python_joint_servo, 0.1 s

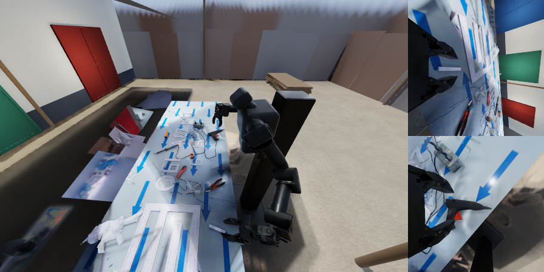R joints 45 -41 -34 -141 -145 -63 -88, 197 -462 108, 12 8 -99, -66 75 -2, 84. L joints 36 8 63 -99 9 2 -75, 175 537 81, 81 -25 -53, -30 -95 -1, 55. Camera 273 809 944, 4 -79 -61, -100 -5 0
right.servo_j([0.781, -0.721, -0.586, -2.464, -2.535, -1.105, -1.532])
right.gripper.move(0.084)
left.servo_j([0.624, 0.131, 1.102, -1.729, 0.164, 0.033, -1.314])
left.gripper.move(0.055)

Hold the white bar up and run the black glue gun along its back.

right.servo_j([0.815, -0.682, -0.580, -2.441, -2.579, -1.085, -1.470])
right.gripper.move(0.080)
left.servo_j([0.662, 0.154, 1.077, -1.684, 0.182, -0.007, -1.291])
left.gripper.move(0.052)
